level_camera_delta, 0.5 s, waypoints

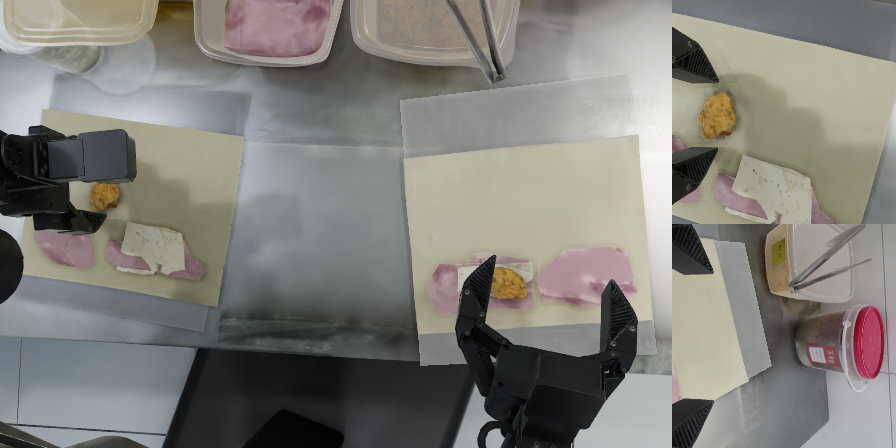R 111 729 6, 18 57 80, 98 0 -21, 103. L -407 846 93, 0 100 0, 9 0 -100, 60. Camera 878, -13 99 6, 99 13 0

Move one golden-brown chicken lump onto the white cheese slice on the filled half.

L501509501500500500499
